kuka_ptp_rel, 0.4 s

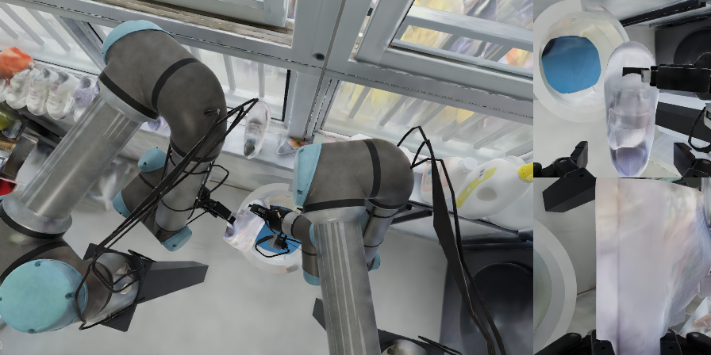R joints 111 -4 120 -237 -52 41, 310 89 69, 16 72 -67, 8 67 74, 42. L joints 62 -17 142 -221 -133 163, 248 167 138, -24 -63 -73, -14 -73 67, 87. Camera 155 3 1097, 26 7 -96, 27 -96 0

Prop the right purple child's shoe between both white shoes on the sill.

R: GRIP(1.3)
L: PTP_REL {A1 -0.06, A2 0.00, A3 0.06, A4 -0.20, A5 -0.01, A6 -0.21}
L: GRIP(87.3)
